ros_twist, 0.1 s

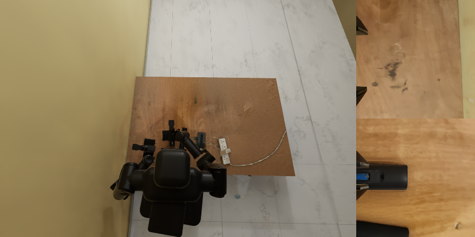R 362 40 80, 25 2 -97, 5 -100 -1, 20. L 211 259 95, 2 29 -96, 100 -9 0, 69. Camera 66 -30 1509, 30 1 -95, 2 -100 -1

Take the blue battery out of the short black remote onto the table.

right_twist: {linear: {x: 0.008, y: -0.007, z: -0.046}, angular: {x: -0.03, y: -0.01, z: 0.02}}
right_gripper: {position: 0.020}
left_twist: {linear: {x: 0.000, y: 0.000, z: 0.000}, angular: {x: 0.00, y: 0.00, z: 0.00}}
left_gripper: {position: 0.070}
